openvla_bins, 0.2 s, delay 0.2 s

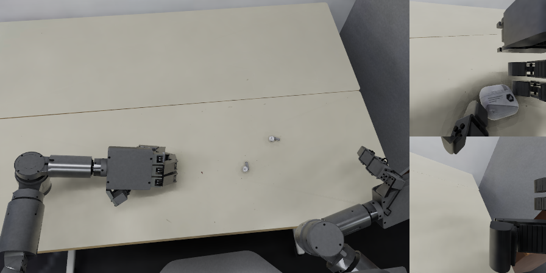R 442 56 843, -10 -65 76, -95 -17 -26, 124, tips -61 -28 152, -103 -169 146, -79 -190 142, -6 -90 64. L -151 86 934, -14 3 99, 92 -38 14, 50, tips -57 81 130, -68 144 127, -40 157 128, -11 105 32. Camera 887, 0 -48 -88

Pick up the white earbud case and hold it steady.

128 128 128 128 128 128 255 128 128 128 128 128 128 128 128 128 128 128 128 128 128 128 128 128 128 99 128 128 128 128 128 128 128 128 128 128 128 128
